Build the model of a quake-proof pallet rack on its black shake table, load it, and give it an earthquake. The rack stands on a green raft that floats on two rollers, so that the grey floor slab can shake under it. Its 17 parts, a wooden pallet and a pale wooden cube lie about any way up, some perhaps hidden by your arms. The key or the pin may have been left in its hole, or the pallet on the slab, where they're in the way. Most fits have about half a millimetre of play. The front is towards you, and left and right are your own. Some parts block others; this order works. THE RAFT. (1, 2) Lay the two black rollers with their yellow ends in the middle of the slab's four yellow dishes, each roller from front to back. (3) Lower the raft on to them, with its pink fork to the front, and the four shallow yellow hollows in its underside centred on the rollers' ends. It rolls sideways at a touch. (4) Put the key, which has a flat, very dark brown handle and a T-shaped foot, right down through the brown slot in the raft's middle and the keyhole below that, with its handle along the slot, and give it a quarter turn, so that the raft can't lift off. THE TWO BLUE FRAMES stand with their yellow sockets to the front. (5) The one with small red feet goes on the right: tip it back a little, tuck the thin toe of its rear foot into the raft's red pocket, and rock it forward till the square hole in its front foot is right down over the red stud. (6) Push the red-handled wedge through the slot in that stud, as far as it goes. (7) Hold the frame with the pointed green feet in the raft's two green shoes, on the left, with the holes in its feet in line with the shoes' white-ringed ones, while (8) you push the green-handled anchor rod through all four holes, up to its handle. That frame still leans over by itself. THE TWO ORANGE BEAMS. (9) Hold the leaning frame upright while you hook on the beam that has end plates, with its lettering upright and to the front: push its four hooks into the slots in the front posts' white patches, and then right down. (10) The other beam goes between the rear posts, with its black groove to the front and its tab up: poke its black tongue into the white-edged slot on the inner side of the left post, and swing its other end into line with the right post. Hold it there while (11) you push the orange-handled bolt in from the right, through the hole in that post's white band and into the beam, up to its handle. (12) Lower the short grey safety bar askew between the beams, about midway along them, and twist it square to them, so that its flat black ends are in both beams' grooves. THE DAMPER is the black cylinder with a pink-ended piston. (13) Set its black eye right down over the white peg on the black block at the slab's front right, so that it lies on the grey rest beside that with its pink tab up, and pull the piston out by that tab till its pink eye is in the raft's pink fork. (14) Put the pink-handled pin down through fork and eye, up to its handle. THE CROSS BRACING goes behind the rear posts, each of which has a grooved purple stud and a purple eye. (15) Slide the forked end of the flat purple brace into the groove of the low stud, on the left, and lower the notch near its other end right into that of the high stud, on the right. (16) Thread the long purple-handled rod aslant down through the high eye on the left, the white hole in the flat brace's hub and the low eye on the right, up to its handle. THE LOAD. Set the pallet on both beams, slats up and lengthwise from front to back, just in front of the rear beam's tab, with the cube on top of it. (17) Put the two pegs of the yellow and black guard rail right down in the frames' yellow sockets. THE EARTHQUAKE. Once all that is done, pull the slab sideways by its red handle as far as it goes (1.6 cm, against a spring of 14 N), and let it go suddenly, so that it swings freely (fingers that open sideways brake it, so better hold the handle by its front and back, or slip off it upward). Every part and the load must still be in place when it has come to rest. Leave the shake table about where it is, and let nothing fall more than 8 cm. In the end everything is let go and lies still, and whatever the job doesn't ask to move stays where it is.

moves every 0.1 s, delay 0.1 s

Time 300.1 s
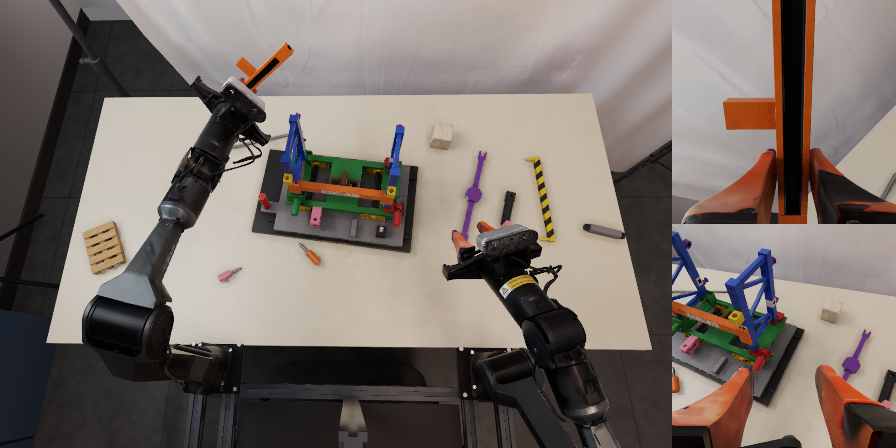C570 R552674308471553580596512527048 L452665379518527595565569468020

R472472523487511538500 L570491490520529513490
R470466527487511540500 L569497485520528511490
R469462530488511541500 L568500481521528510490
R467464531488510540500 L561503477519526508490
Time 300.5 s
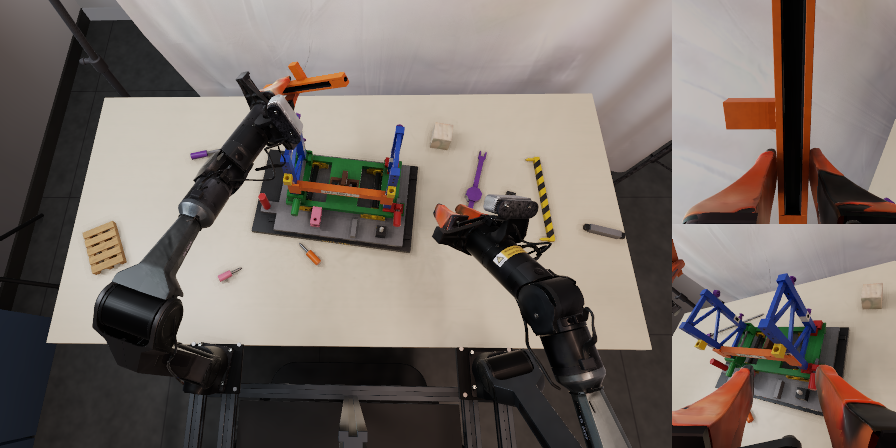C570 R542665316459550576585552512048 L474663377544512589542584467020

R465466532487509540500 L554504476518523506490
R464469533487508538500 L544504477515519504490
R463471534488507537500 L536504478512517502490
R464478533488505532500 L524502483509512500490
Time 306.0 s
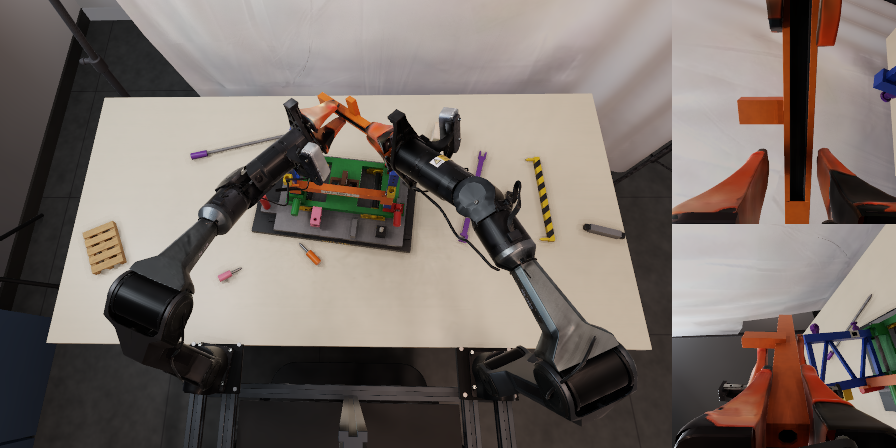C570 R510656348437532571522595478020 L494664363572496570526594478032

R514507503498500497490 L486506481492496499500
R525511499497498495490 L494502485486491498514
R532515494497496493490 L500499488481486497514
R530513483498493492490 L500496491474482495507
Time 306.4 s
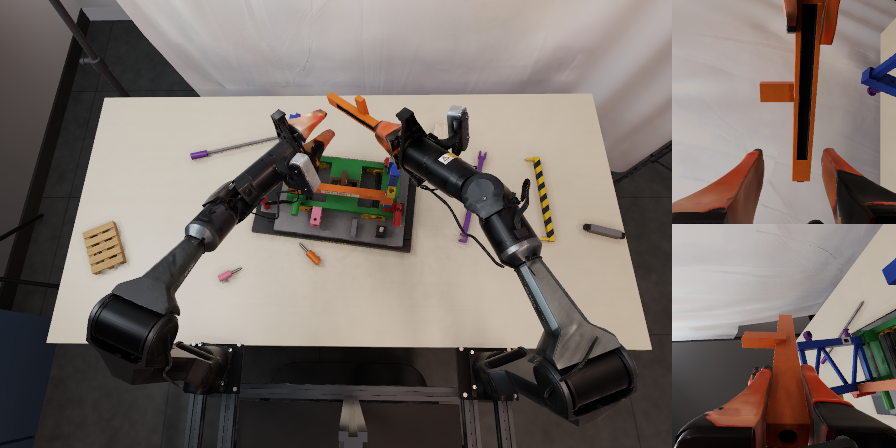C570 R516659349439535571525594476020 L489664358567502574527592473042

R525507475501491492490 L497495493470479494500
R514501472505489490490 L494491494466479490500
R506498474508489488490 L494489492463480487500
R499494484508491490490 L499492490460484483500
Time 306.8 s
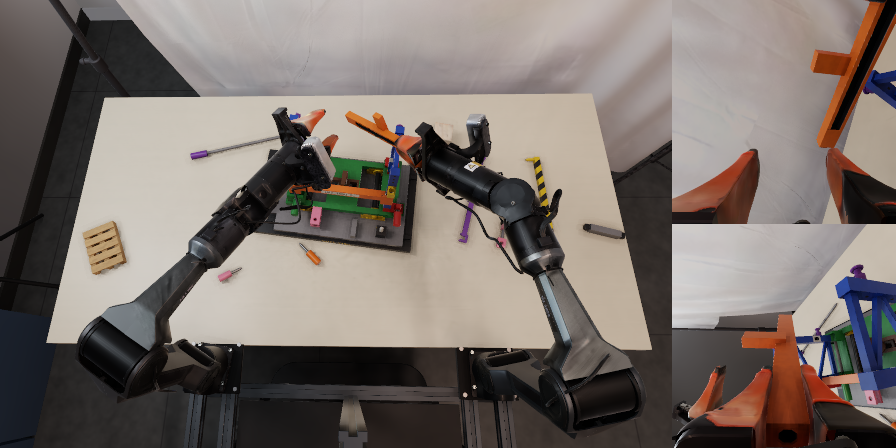C570 R524662344437540566536591479020 L489661355550523584541578454045

R495491493508494493490 L506496487458489480500
R495493496505496496490 L513496487458493476500
R497493497504497498490 L516498489459495474500
R499493498503498499490 L521499491459497472500
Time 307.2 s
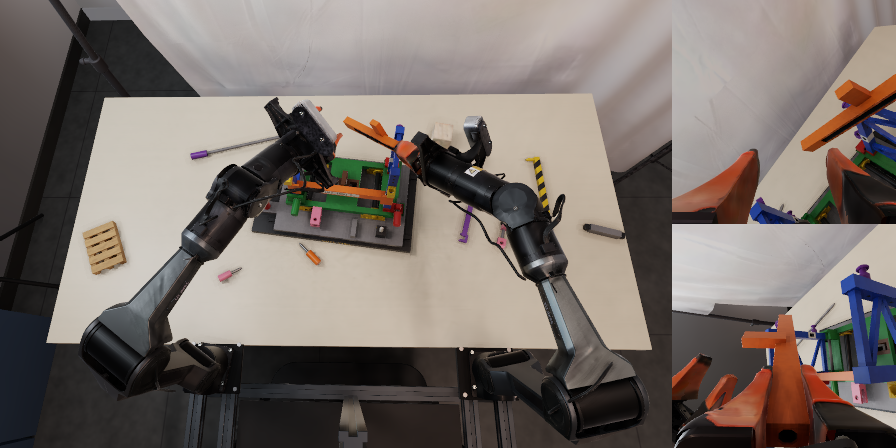C570 R523661341436541565544589487020 L491655351547547575563542434045

R499493498 L523498493461499470500
R499493498 L524499495465500472500
R499493498 L524500497468500473500
R499494498 L521503500473500477500
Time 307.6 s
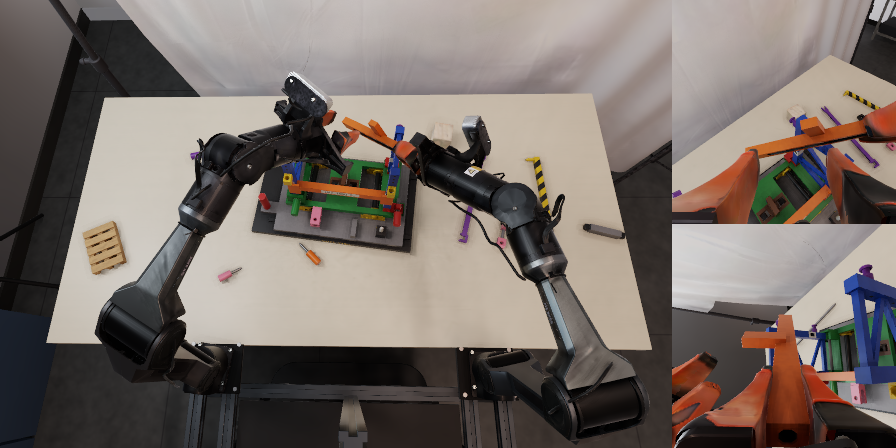C570 R523661341436541565545589488020 L499653347562556555570492429045

R499496498 L518504502477499481500
R500497498 L515508504484499487500
R500499498 L513511506490499492500
L508510506494500496500
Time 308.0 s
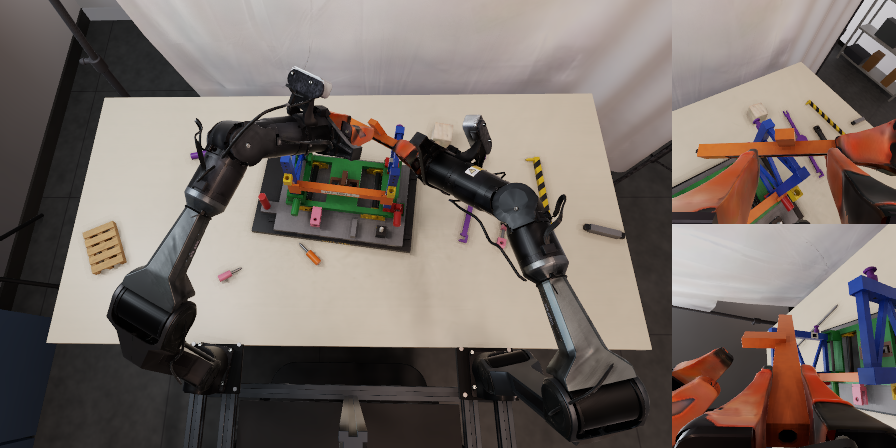C570 R523660341436540565545589490020 L505653347572554543566464434045

L504508505497499498500
L501505505
L500503504
L500503505
